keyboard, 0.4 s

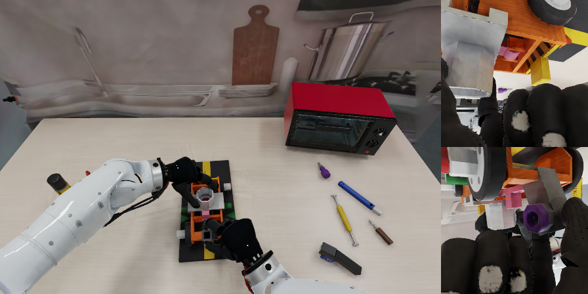R -47 599 250, -88 46 11, 8 38 -92, 22, tips -4 -137 192, 3 -171 187, -4 -127 90, 6 -125 86, 10 -127 69. L -62 600 366, 37 86 -34, 65 1 76, 43, tips -35 129 192, -29 182 186, -11 134 94, -1 132 79, 10 126 67. Camera 699, -1 73 68, 100 2 0

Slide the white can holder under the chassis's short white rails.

R> x22 L> w1 z18 thumb -11 -8 0 index -8 9 2
